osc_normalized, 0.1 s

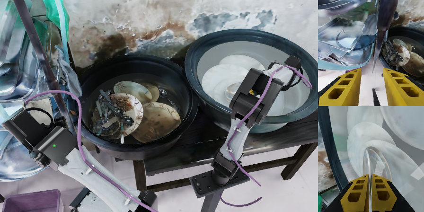R 269 -478 150, 68 9 -73, -69 -27 -67, 3. L 189 275 312, 84 1 -55, 2 -100 2, 39. Camera -362 129 945, 62 -21 -76, -32 -95 0

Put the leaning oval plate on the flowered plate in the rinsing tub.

[0.000, 0.000, 0.000, 0.003, -0.002, 0.000, 0.53, 0.000, 0.000, 0.000, 0.000, 0.000, 0.000, 0.14]
